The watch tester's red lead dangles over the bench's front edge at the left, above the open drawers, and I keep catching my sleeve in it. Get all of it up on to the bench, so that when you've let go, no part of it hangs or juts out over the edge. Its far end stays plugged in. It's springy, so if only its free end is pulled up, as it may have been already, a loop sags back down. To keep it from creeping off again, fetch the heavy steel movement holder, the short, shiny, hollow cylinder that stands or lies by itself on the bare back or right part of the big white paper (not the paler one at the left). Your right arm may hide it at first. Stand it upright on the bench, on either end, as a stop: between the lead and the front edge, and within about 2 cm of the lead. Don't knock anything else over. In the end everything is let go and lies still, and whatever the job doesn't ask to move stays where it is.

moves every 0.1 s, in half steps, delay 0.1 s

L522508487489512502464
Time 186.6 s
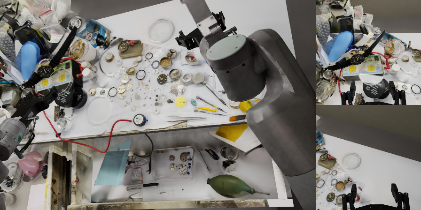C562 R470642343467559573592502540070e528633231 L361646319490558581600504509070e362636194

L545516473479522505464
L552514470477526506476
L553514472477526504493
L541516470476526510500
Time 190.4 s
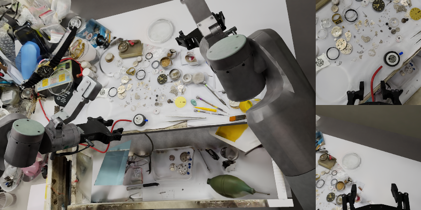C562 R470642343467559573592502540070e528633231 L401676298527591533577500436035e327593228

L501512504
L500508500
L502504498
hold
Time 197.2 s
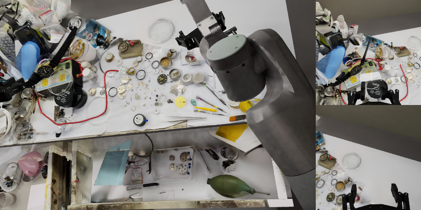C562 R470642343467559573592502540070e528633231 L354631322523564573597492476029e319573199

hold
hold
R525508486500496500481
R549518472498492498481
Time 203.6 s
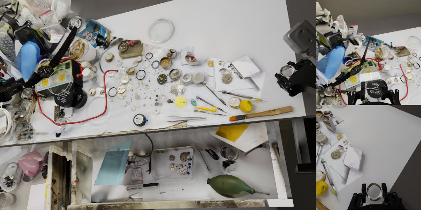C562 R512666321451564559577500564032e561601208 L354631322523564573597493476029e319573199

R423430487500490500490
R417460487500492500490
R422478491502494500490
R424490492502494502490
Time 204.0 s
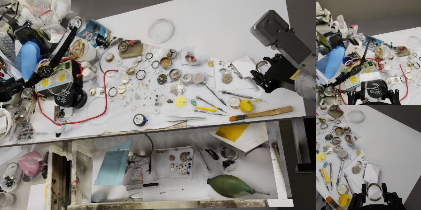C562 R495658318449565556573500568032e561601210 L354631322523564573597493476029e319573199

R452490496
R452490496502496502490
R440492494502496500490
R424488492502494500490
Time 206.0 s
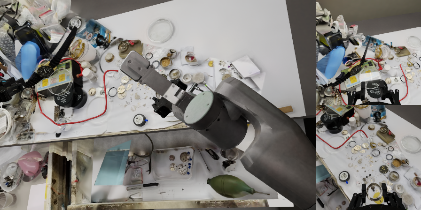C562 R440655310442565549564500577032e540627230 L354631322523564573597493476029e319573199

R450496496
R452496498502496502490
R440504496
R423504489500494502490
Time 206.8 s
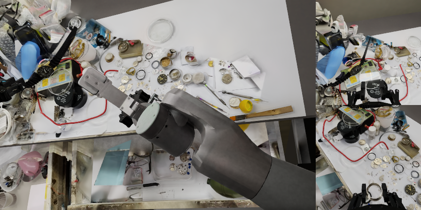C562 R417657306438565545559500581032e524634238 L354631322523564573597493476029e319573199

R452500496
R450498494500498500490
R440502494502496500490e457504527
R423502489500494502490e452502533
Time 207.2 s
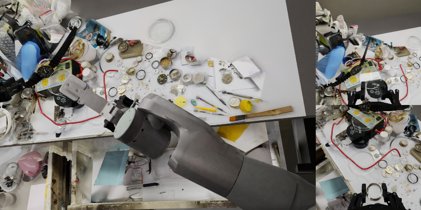C562 R404658304437565543557500582032e514636242 L354631322523564573597493476029e319573199

R454500499
R450498496502496502490
R438504494
R425504490500496500490
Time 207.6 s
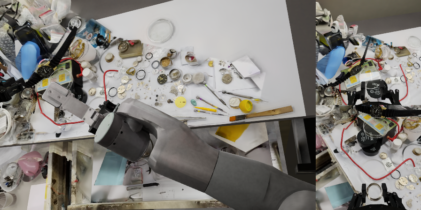C562 R395659303437565542555500583032e507636246 L354631322523564573597493476029e319573199

R450498494e467494527
R460516496502496502490e485492532
R462534500
R464542496500496498490
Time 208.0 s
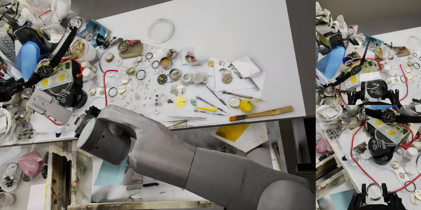C562 R385663302435564541553500584032e501635249 L354631322523564573597493476029e319573199

R470524495
R484520499
R492524501e503494521
R496524499e506492523
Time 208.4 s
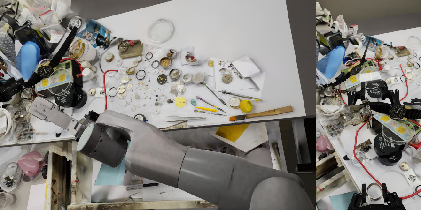C562 R381669300434564539552501585032e499635251 L354631322523564573597493476029e319573199

R501520506
R497516504
R498514502
R498514500
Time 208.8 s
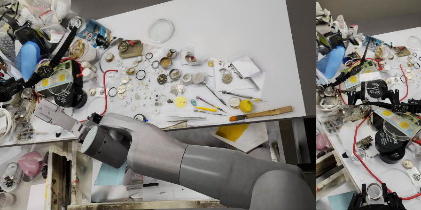C562 R381673301435564540552500585032e500634253 L354631322523564573597493476029e319573199

R496512499
R498512500e502494514
R498506500e502494514
R501504504
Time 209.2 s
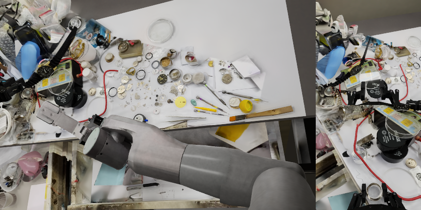C562 R380674301434564540552500585032e500634254 L354631322523564573597493476029e319573199

R502504502
R502504502
R502504502
R502504500
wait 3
R502502500498500500515
R502502500498500500515
R502502500500500500512
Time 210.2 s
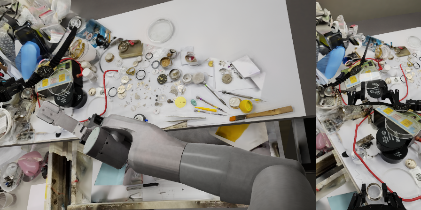C562 R380675301435565540552500585042e500633255 L354631322523564573597493476029e319573199

R498494500
R498494500
R498496500
hold
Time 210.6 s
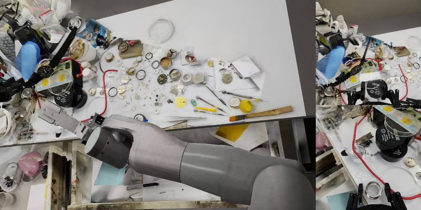C562 R380675301435564540552500585044e500633255 L354631322523564573597493476029e319573199

R500462500
R502430500
R521418506
R543424507
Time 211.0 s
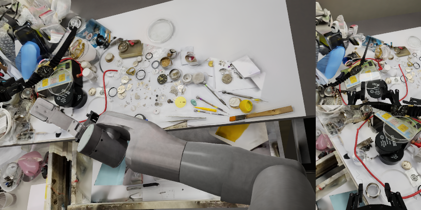C562 R382664301434564539552500586044e502633255 L354631322523564573597493476029e319573199

R565438509
R572446508e561490512
R576448508e565486515
R577444513
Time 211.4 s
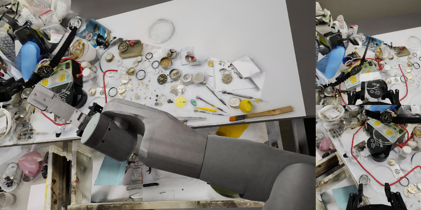C562 R396653301434564539552501586044e510632256 L354631322523564573597493476029e319573199

R545466509
R515492505
hold
hold
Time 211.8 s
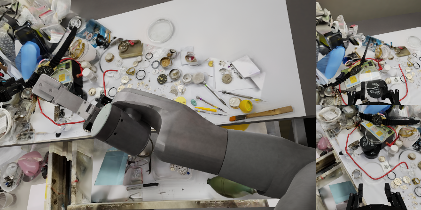C562 R401648303434564540552500585044e516631256 L354631322523564573597493476029e319573199

hold
hold
hold
hold
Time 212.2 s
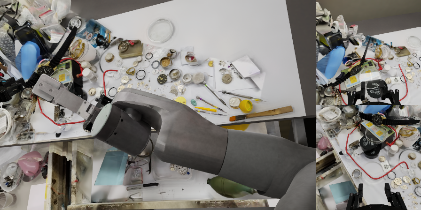C562 R401648303434564540552500585044e516631256 L354631322523564573597493476029e319573199

hold
hold
hold
hold
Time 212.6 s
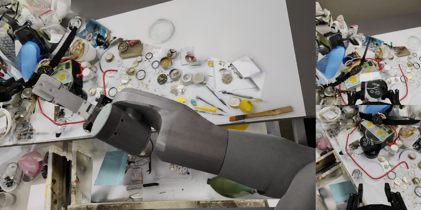C562 R401648303434564540552500585044e516631256 L354631322523564573597493476029e319573199

hold
hold
hold
hold
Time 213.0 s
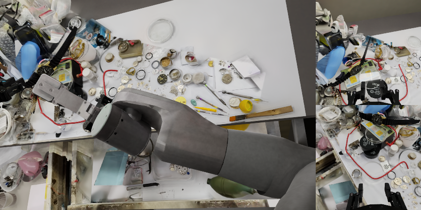C562 R401648303434564540552500585044e516631256 L354631322523564573597493476029e319573199

done
